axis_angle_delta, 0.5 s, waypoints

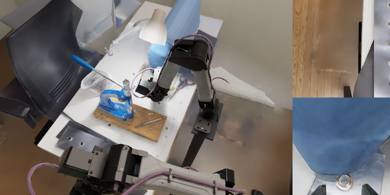R 289 -342 25, 26 -85 -47, -96 -29 0, 27. L 270 278 323, 49 2 -87, 3 -100 0, 90. Camera 53 369 977, 22 -51 -83, -92 -39 0

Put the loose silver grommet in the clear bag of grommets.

right position: 0.8 -0.8 -0.4; rotation: -0.46 -0.50 0.73 1.3; gripper: 2.8
left position: 0.0 0.0 0.0
